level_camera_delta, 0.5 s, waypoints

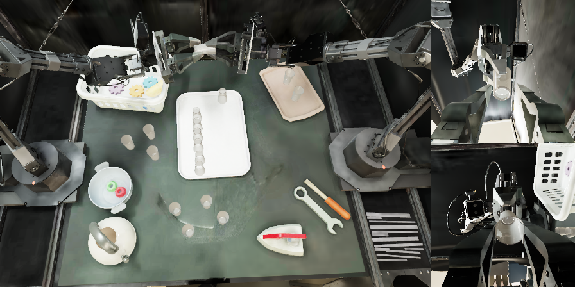R -13 589 539, -99 0 13, 0 100 1, 32. L -45 587 536, 97 -18 18, -18 0 98, 46. Camera 842, 0 91 41, 100 0 0

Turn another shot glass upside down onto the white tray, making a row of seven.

R500500500499500499494 L499500500500500500482
